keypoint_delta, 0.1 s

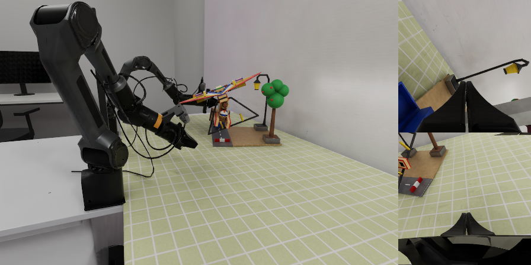R -18 238 678, 77 55 33, 27 19 -94, 0. L 110 183 1197, 99 10 9, 13 -91 -41, 0. Camera 319, 0 28 96, 100 -1 0

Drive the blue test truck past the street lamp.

R500500500500500500500500500 L500502485500499498501499498
